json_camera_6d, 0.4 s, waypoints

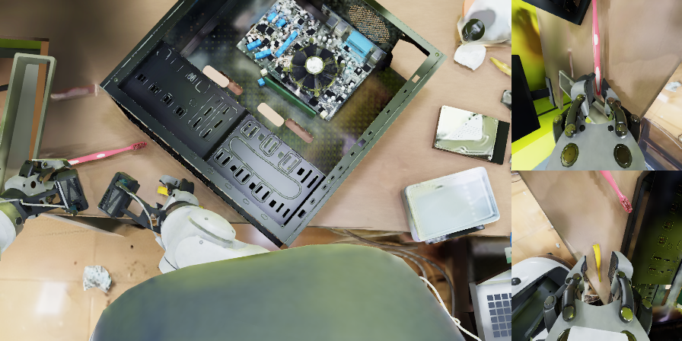R -159 44 1071, -33 -28 90, 49 -87 -9, 39. L -355 -5 1086, 34 -52 78, 17 85 50, 9. Camera 1103, 0 -18 -98
{"right": {"position": [-0.159, 0.044, 1.071], "rotation": [-0.807, -0.416, -0.418, 0.492, -0.866, -0.088], "gripper": 0.039}, "left": {"position": [-0.355, -0.005, 1.086], "rotation": [0.925, 0.038, -0.378, 0.169, 0.850, 0.498], "gripper": 0.009}}

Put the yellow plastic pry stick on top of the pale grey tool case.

{"right": {"position": [-0.159, 0.039, 1.076], "rotation": [-0.705, -0.564, -0.430, 0.623, -0.782, 0.006], "gripper": 0.038}, "left": {"position": [-0.355, -0.005, 1.087], "rotation": [0.925, 0.036, -0.378, 0.170, 0.850, 0.499], "gripper": 0.000}}
